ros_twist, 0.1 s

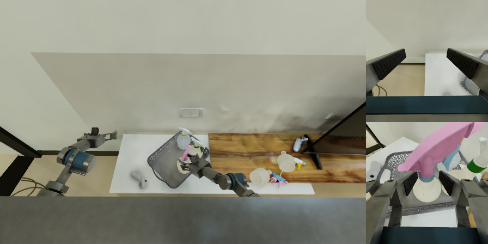R 474 -11 106, 59 44 -68, 60 -80 1, 53. L 562 406 244, 72 2 -70, 2 -100 -1, 93. Base. Camera 53 0 1041, 59 0 -81, 0 -100 0

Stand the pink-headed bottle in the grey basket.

right_twist: {linear: {x: 0.000, y: 0.000, z: 0.000}, angular: {x: 0.00, y: 0.00, z: 0.00}}
right_gripper: {position: 0.054}
left_twist: {linear: {x: 0.000, y: 0.000, z: 0.000}, angular: {x: 0.00, y: 0.00, z: 0.00}}
left_gripper: {position: 0.093}
cmd_vel: {linear: {x: 0.000, y: 0.000}, angular: {z: 0.00}}
